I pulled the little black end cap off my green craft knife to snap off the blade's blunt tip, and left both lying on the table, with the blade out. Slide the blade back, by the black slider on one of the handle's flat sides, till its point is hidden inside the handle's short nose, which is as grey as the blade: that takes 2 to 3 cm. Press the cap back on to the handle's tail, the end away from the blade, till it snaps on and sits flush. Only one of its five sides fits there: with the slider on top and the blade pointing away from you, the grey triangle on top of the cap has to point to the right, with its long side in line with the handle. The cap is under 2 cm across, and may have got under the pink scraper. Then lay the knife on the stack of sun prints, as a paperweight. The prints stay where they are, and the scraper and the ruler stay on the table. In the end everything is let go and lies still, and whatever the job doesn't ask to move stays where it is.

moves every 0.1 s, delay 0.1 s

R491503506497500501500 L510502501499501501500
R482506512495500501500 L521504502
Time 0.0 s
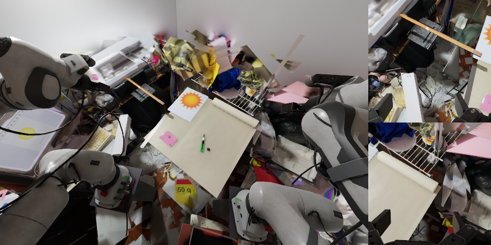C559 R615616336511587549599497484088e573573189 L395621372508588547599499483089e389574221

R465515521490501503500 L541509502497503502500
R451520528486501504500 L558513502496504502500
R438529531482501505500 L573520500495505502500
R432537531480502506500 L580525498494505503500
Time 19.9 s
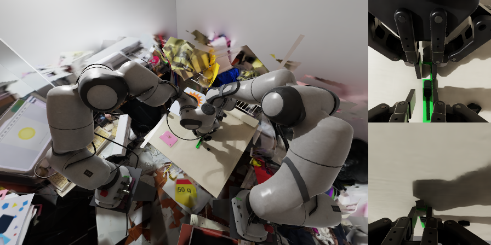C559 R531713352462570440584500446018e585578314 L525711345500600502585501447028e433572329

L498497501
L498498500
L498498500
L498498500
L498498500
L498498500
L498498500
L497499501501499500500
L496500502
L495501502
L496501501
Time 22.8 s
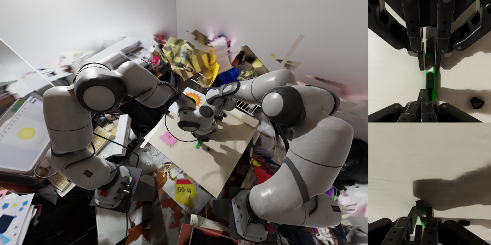C559 R531713352462570440584500446018e585578314 L521711341500600503586501449000e432569327

L487497477
L487496478
L491496484
L495496490
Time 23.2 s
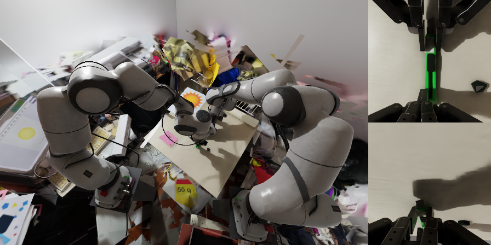C559 R531713351462570440584500446018e585578314 L518711335500600503586502449000e432567324

L503496502
L510496512
L510497512
L508499510
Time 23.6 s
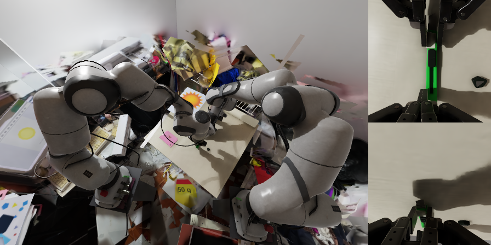C559 R531713351462570440584500446018e585578314 L518710336500600503586502450000e431566323

L505501507
L504502504
L504502503
L504502503
L503503503
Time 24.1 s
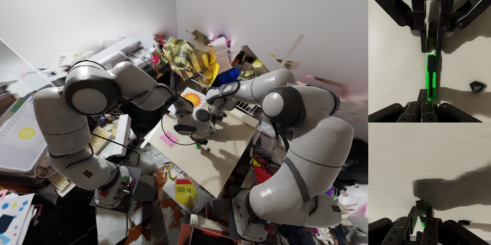C559 R531713351462570440584500446018e585578314 L519709337501600504587501450000e431566323

L502504502
L501504500
L501503499
L501502499
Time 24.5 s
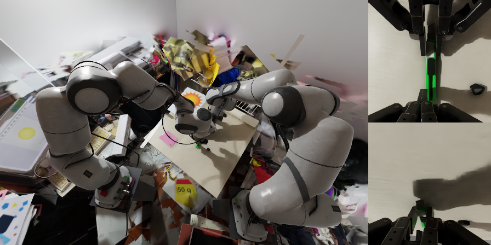C559 R531713351462570440584500446018e585578314 L519710338500600503586502449000e432567324

hold
hold
L499498499
L499498500
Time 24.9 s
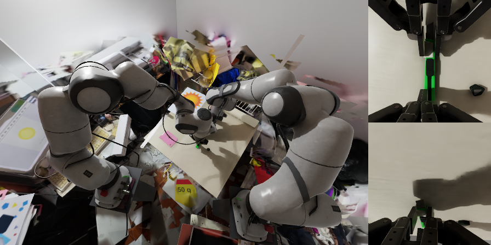C559 R531713351462570440584500446018e585578314 L520711338500600502586501449000e432568325

L499498500
L498499500
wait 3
L495493501502500500528
L492487502503500500528
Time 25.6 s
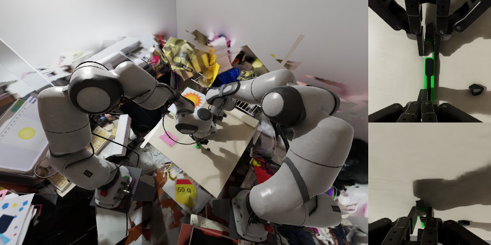C559 R531713351462570440584500446018e585578314 L520711338500600502586501449003e431567325

L497489508503500500525
L501493513502500500516
L505498514501500500506
L508502514
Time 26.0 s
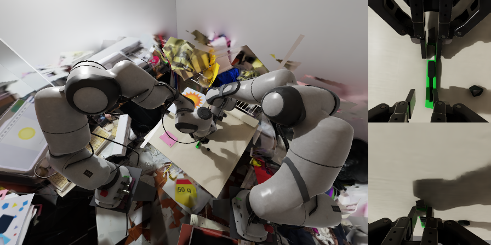C559 R531713351462570440584500446018e585578314 L520708340500600504586502449029e431567324

L509504513
L510506511499500500500
L511508510
L511509509
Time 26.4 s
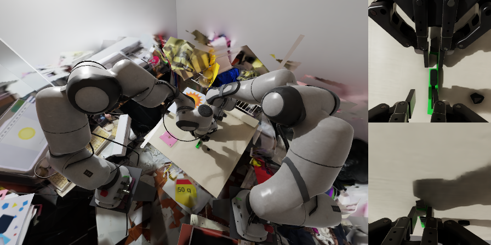C559 R531713351462570440584500446018e585578314 L521708343500600504586502449029e431567325

L511509509498501501500
L509509506
L508509504
L507508502
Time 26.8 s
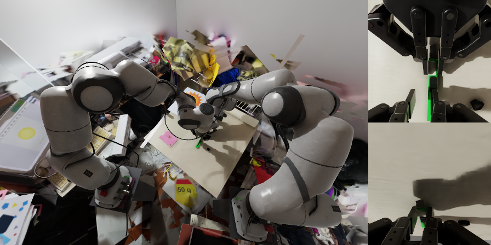C559 R531713351462570440584500446018e585578314 L523709345500600503586502449029e432569327

L505507501
L505506501
L504505501
L504505501
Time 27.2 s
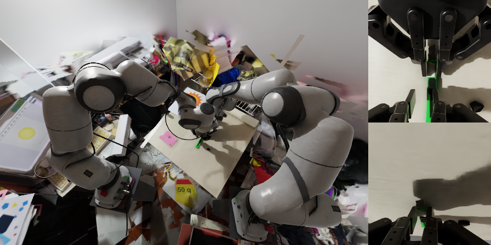C559 R531713351462570440584500446018e585578314 L523710345500600503586502449029e433570328

L503503501
L502502500
hold
hold
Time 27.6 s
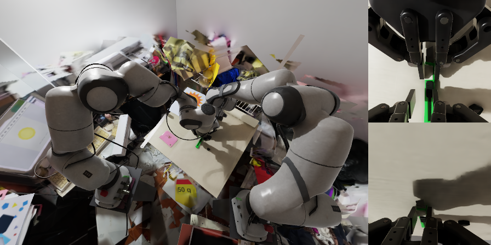C559 R531713351462570440584500446018e585578314 L524711345499600503586502448029e434571328

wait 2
L499501500
L499503500
L499503500
L500502500
L500501499500500499472
L501501500500500499472
